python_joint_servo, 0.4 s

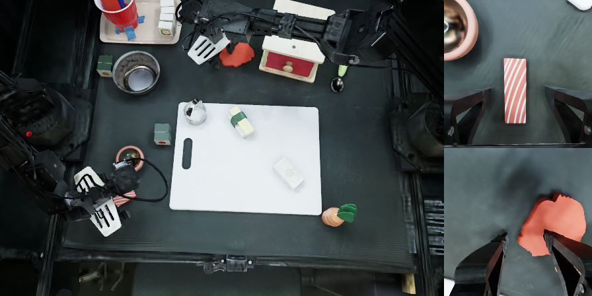R joints -19 53 -42 -7 82 28, 201 49 16, 11 -11 -99, 70 -70 15, 42. L joints -57 2 48 24 41 -109, -188 282 12, 15 -22 -96, -83 -56 0, 62. Camera -289 27 845, 28 2 -96, 4 -100 -1
right.servo_j([-0.333, 0.932, -0.741, -0.128, 1.432, 0.488])
right.gripper.move(0.042)
left.servo_j([-0.992, 0.038, 0.832, 0.415, 0.724, -1.906])
left.gripper.move(0.062)

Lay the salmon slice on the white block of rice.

right.servo_j([-0.332, 0.936, -0.731, -0.129, 1.427, 0.493])
right.gripper.move(0.000)
left.servo_j([-0.989, 0.034, 0.837, 0.414, 0.723, -1.905])
left.gripper.move(0.021)
